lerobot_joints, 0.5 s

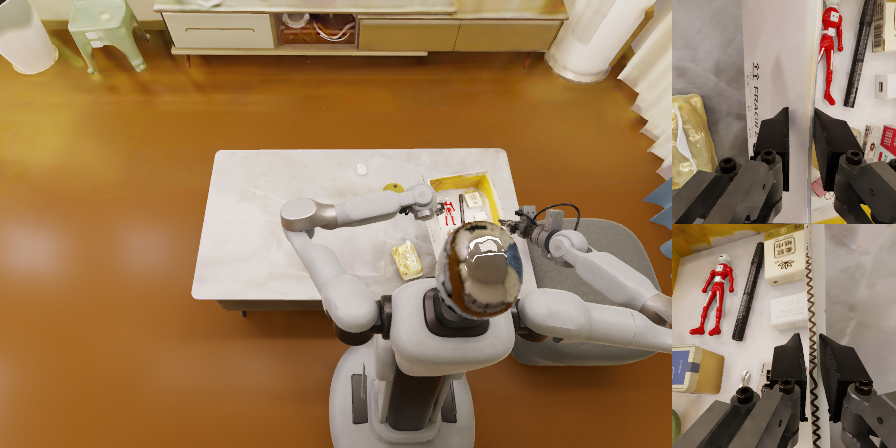R joints 24 -9 -84 122 99 -18 9, 429 -323 246, 64 30 -71, 13 -95 -28, 12. L joints -11 -65 54 -106 -148 -1 -69, 451 -94 251, 29 -38 -88, 11 -90 42, 17. Camera -263 254 1584, 45 0 -89, 0 -100 0
{"right_j1.pos": 24.1, "right_j2.pos": -8.9, "right_j3.pos": -83.9, "right_j4.pos": 121.9, "right_j5.pos": 98.9, "right_j6.pos": -17.5, "right_j7.pos": 8.9, "right_grip.pos": 13, "left_j1.pos": -10.8, "left_j2.pos": -65.2, "left_j3.pos": 54.0, "left_j4.pos": -106.1, "left_j5.pos": -148.3, "left_j6.pos": -0.6, "left_j7.pos": -68.7, "left_grip.pos": 17}

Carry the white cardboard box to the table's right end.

{"right_j1.pos": 14.4, "right_j2.pos": -10.7, "right_j3.pos": -81.4, "right_j4.pos": 116.0, "right_j5.pos": 97.8, "right_j6.pos": -10.9, "right_j7.pos": 4.4, "right_grip.pos": 0, "left_j1.pos": -8.3, "left_j2.pos": -75.5, "left_j3.pos": 56.2, "left_j4.pos": -94.4, "left_j5.pos": -144.9, "left_j6.pos": 4.1, "left_j7.pos": -64.6, "left_grip.pos": 0}
